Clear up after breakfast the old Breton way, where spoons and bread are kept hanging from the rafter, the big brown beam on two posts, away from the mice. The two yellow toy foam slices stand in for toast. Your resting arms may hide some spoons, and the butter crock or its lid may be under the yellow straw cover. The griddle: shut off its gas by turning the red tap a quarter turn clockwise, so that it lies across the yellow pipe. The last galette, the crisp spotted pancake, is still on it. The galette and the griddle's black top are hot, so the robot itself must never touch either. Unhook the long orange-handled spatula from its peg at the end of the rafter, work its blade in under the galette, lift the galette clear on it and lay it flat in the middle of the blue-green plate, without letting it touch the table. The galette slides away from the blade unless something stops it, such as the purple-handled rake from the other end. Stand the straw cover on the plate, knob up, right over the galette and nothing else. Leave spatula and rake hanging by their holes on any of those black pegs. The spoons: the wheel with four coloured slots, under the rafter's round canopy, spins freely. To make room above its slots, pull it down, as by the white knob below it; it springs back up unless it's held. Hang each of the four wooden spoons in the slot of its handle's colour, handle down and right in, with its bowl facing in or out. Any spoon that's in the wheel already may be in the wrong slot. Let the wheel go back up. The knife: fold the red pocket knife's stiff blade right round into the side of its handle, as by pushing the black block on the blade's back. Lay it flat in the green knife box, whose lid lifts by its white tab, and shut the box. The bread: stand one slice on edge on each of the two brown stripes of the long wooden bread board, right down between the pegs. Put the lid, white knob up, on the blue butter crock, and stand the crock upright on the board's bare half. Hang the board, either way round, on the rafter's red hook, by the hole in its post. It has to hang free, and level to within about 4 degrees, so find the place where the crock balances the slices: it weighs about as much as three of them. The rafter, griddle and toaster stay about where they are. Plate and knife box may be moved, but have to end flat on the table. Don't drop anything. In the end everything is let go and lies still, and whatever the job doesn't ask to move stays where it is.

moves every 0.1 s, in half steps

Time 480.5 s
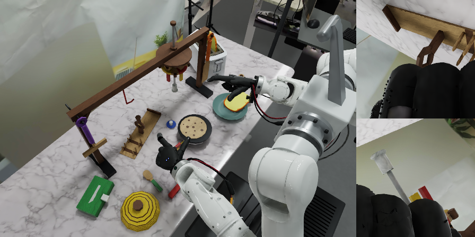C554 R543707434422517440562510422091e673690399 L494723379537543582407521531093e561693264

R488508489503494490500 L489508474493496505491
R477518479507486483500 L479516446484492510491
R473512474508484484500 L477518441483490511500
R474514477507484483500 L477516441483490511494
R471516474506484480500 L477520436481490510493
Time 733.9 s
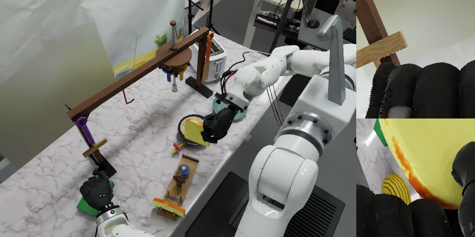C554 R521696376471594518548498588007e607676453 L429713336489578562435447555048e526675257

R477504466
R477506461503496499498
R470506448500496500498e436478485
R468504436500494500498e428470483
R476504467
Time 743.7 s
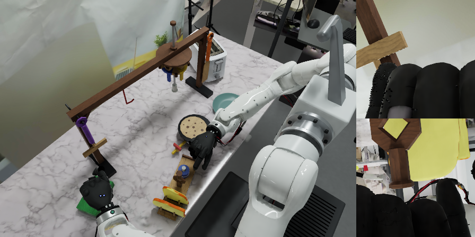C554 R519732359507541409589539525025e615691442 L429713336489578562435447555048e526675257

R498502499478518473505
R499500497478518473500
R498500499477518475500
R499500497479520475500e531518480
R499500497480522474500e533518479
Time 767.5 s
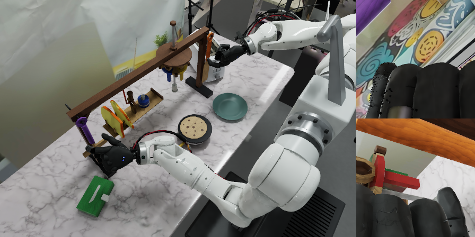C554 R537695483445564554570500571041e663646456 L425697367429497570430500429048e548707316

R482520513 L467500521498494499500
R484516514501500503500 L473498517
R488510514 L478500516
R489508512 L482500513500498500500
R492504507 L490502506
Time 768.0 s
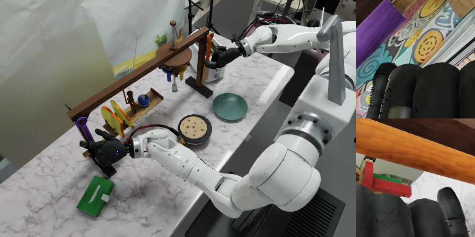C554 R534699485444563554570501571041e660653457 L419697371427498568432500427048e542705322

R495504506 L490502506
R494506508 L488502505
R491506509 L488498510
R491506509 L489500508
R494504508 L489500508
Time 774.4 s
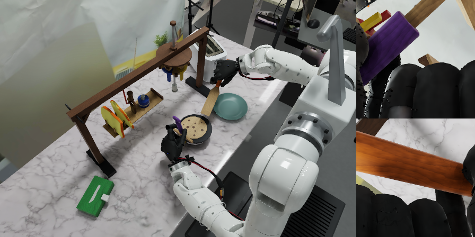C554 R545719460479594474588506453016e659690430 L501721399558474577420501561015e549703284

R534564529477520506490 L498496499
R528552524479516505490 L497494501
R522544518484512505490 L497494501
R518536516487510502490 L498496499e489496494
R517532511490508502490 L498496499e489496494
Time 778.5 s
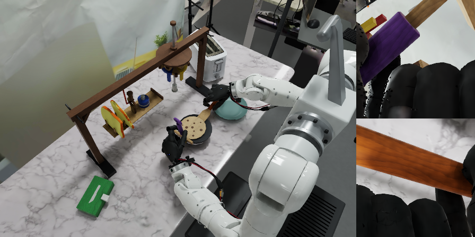C554 R536744445466585459578501437015e654700413 L502725400558473577420500560015e546703285

R475494471 L501504498
R485488485490500511490 L492484489
R496484498483500516490 L487470482
R506494510489502508490 L486470484
R508476511493500505490 L484452478
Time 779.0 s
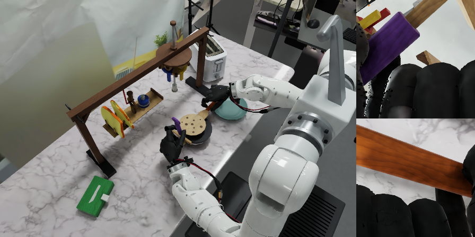C554 R534741442460578452578501438015e653700411 L500720398558473577420501561015e545702282

R506452510491500509490 L477432470
R505462512495502506490 L483446480
R502486505 L497480494e490490486
Le492496494
hold
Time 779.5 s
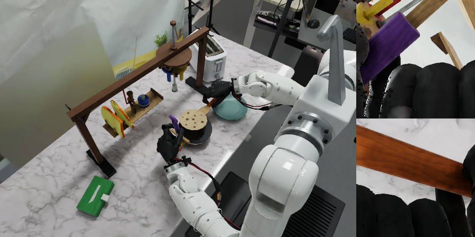C554 R535736443458575449578501437015e655700412 L498713394558474577420501561015e543699276

L497496501
L496496500
hold
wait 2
R524502519503500499490 L490512477500494500490
R547504536 L479528453500490500490
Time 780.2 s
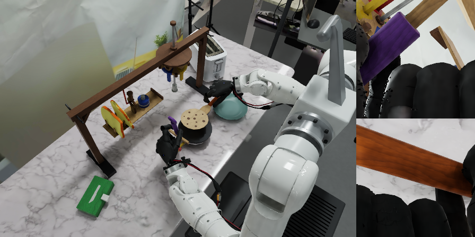C554 R538736446458575449578502437015e657699412 L496714392556473578419500559015e544698275

R551508540 L479538449498488499490
R551508540 L468520458496482500490
R557510543501500498490 L455500465494478499490
R553512541 L454490471496480500490
R553510541 L452484475497478501490
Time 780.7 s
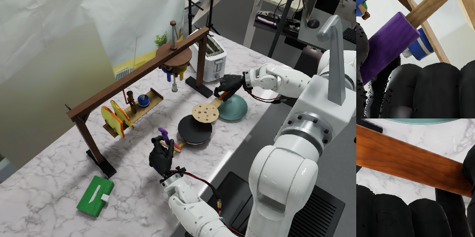C554 R550737455458576450578502438015e665693414 L486717383542476587410503544015e547696271

R557510543502502496490 L446482474496474500490
R555512542 L451482477496476500490
R552510538 L450478479496474500490
R558512544 L443476479496472500490
R553512541 L451476481497476501490
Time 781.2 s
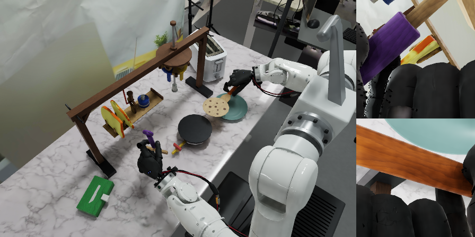C554 R564739466459577451578502438015e671688415 L472712377521480596403504522015e549696270

R555512542502502496490 L449476480497476501490
R558510544 L443476479496472500490
R555510542 L447476481497474501490
R553510541502502496490 L446472483497474501490
R557510543 L440472480496472500490
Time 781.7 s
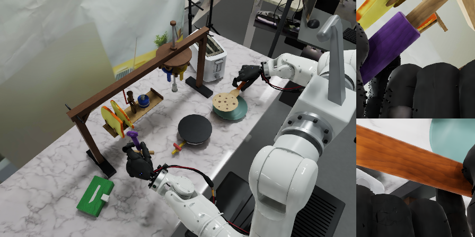C554 R576740476460578452578502438015e675684417 L458707372497484599400506498015e550698272

R550510538 L450472483497476501490
R538512527508502493490 L450472483496474503490
R530512520515502488490 L442472481495468502490
R519506512512500490490 L453474487497476501490
R505504503516500486490 L453474487497476501490
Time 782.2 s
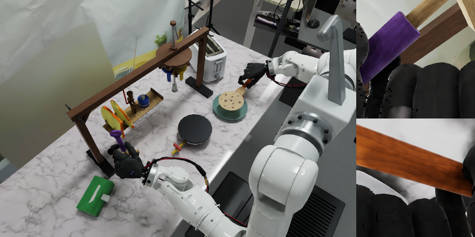C554 R584742482467585460578501437015e677681417 L445701368474489596403505475015e549701279

R499506497526500480490 L441474483495466502490
R494502490517498489490 L461478489497478501490
R493500487515498488490 L467480494497478501490
R497500494526502480490 L456482489496466500490
R490482486530500477490 L455474495495462502490
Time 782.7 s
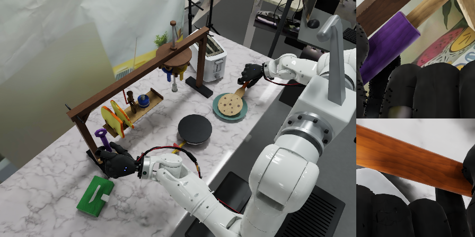C554 R584742481482596481578502437015e678680415 L433696364449493586414502449015e546704290

R489466483527498478490e511484506 L462478498494462499490
R500472500517498489490e510482512 L464482504496466500490
R514490516506498497490 L463484510496470500490
R530504534 L458494523497480501490
R532504537502502496490 L457498539500492500490
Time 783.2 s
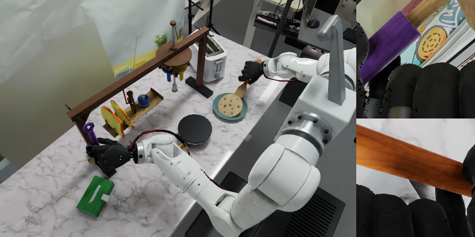C554 R586738484490599491579502438015e680677417 L423693366429496570430500429015e540706307

R532504537 L465504536
R531504536 L474504529
R532502537 L478510525
R532502537 L480512521
R532500537 L487514516
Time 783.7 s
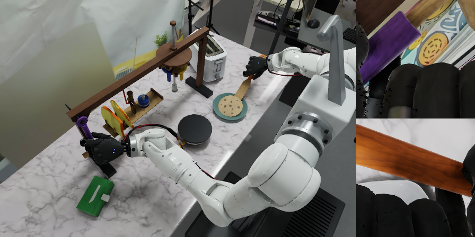C554 R593738493490599491578502438015e681675419 L417695372429496570430500429015e534704315

R532500537 L493518510
R532490537 L497512505
R531482536 L501508503
R521486525 L502508501
R518486518 L502508501
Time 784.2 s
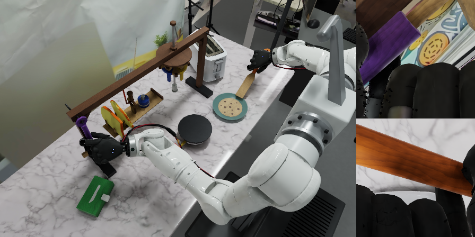C554 R598734500491599491578502438015e682673421 L416696373429496570430500429015e533703316

R516484513 L502506501
R514480516 L502506501
R511486513 L502508501
R511490510 L502508501
R511492508 L502506501
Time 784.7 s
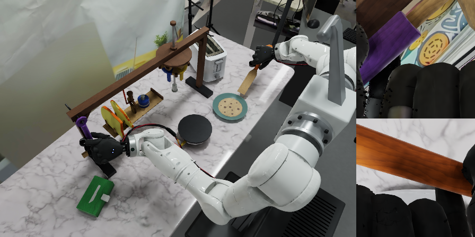C554 R600730503490599491578502438015e682672422 L416696373429496570430500429015e533703316

R511490508 L502506501
R511490510 L502508501
R509492509 L502508501
R508498506 L502506501
R505502503 L502506501
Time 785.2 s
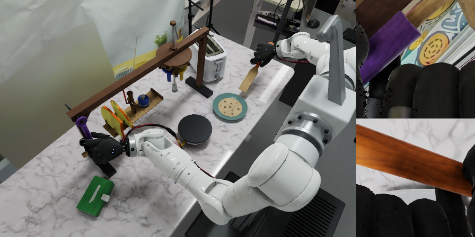C554 R602728505490599491578502438015e682671422 L416696373429496570430500429015e533703316

R504504500 L502508501
R504502500 L502508501
R504502500 L502506501
L502506501
L502508501
L502508501
L502506501
L502506501
L502506501
L502506501
L502508501
L502506501
L502506501
L502506501
L502506501
L502506501
L501506503
R476490490511486501490 L501504503
R454480480522474500490 L501502503
R439474470526468502490 L502502501498500499531
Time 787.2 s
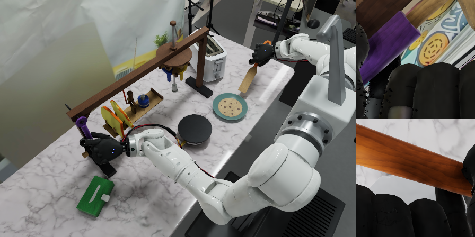C554 R597725503491600501585508447015e683670422 L416696373429496570430500429017e534704316

R437474469525468504490 L501502503500500500531
R439474470525470504490 L501500503500500500520
R439474470524470501490 L500496500
R439474470524468501490 L500494500
R439474470526468502490 L500494500
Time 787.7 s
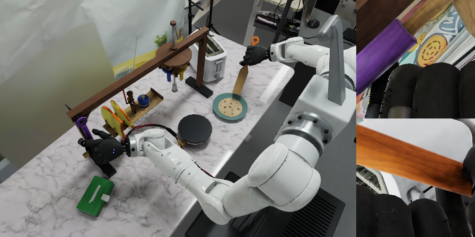C554 R583718497487597521595519475015e683667425 L416697373429497570430500429038e534704315

R443478470524470501490 L520494479
R446478470521472502490 L541494456
R462484478514480503490 L535498459
R463484481515480501490 L534496457498500499500
R455480479520476501490 L538494448497500496500
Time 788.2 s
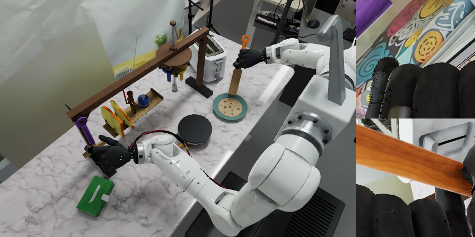C554 R572714492480592535598521499015e682664429 L425697365429498570430500429038e541706307

R463482481514480503490 L529498457
R465482481514482503490 L516498452491500491500
R458478480520478501490 L513500437485500481500
R463480481517480502490 L508494441488500485500
R467482481515480501490 L509496444490502484505
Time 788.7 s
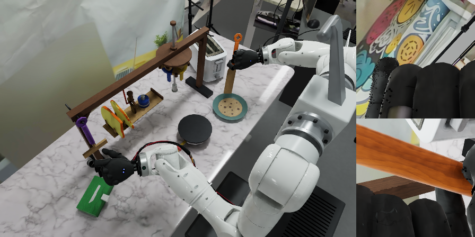C554 R563710488473586544596521519015e680661435 L429699352430514570430503429039e545705293

R465482480517478502490 L509504435489504478505
R465480484517480502490 L507500434487502482500
R472484485515482501490 L506504436491506482500
R472482485517480502490 L507512434495508479500e515476438
R470482484517480502490 L508514425493508478500e517472437
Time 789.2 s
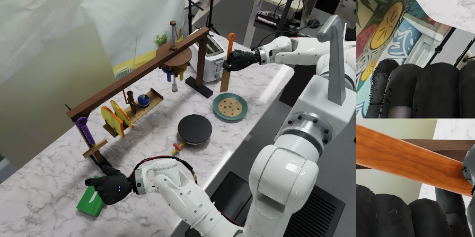C554 R556705484463578551590518539015e678657440 L432702336439533572427513433042e546699276

R472484485517480502490 L510518429492510480505
R472484485515480501490 L510520429493510483505
R473484486515480501490 L514524430493510483500
R482488491511488501490 L507514452495508488500
R485490490511488501490 L510516455494508490500
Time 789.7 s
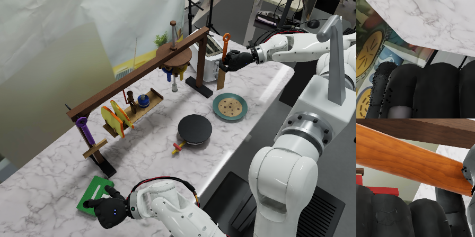C554 R550702481455571554583512554015e675653446 L435709321452545575424521439046e550690262

R480486487515484501490 L516526448493510487500e524470463
R475482487517480502490 L518534435490510486500e528464460
R482488491511486501490 L509522453491506491500
R483490493509488500490 L513524457490506493505
R479490493512486499490 L522530453487510491505
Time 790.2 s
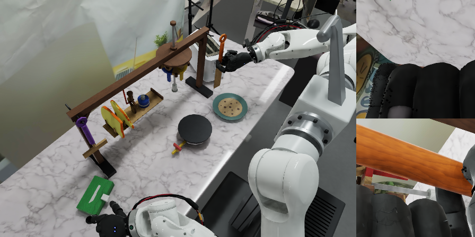C554 R545699478447565555575506566015e670646451 L440716309463555575421525443049e555683254

R475486496513486500490 L524540440484510487500
R483492498509490500490 L515524458489506492500
R484500510504494500490e437402539 L517526459488504494500
R483510516 L522530457484508492500
R480506521 L524534454482506491500
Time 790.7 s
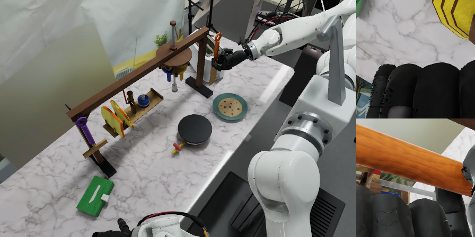C554 R540697480443561554571503571015e657628460 L446725298473567569420525445050e559675248

R482504518503500499490 L519526460486506493500
R490500511 L508514480493504496500
R487502511 L499502493
R482504518 L497496501
R485504515 L497496501
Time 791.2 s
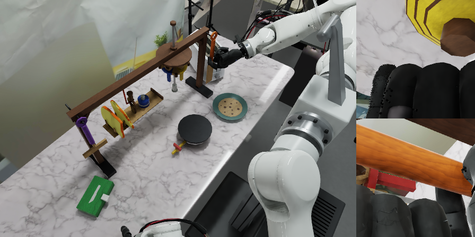C554 R536698483443561555571502571015e650624463 L448728294477571567420525445050e560672246

R489506512 L497496501
R490506511 L496496503
R489506512 L496496503
R491504509 L497496501
R493508505 L497496501
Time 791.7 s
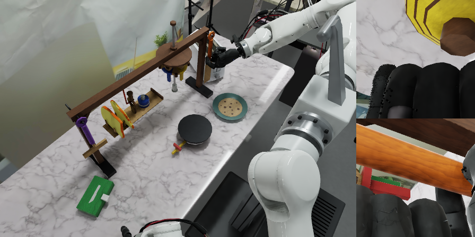C554 R533700486443561555571502571015e645623464 L448728294477571566420525445050e560672246

R495510504 L496496503
R498512504 L496496503
R496506503 L499496502
R499504502 L499498502
hold
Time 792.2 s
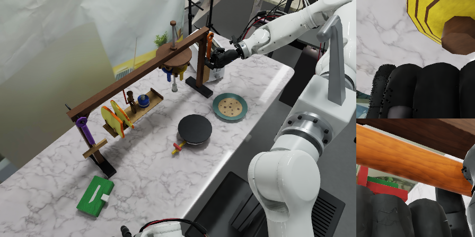C554 R533701486443561555571502571015e643623465 L448728294476571566420524446050e560672246

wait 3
L488512476498508508500
R502500501 L478524450494516515500
L483532437494512512500
R502500501500500500531 L483532437494512511500
R502500501500500500531 L479534437495516513500
